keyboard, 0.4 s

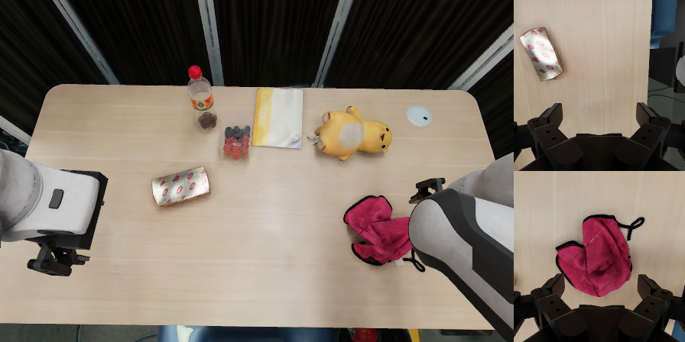R 352 613 126, 0 100 2, 6 2 -100, 85. L -272 483 87, -2 100 -1, -5 -1 -100, 85. Camera 788, 1 93 37, 100 -1 0

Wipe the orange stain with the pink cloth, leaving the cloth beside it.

-
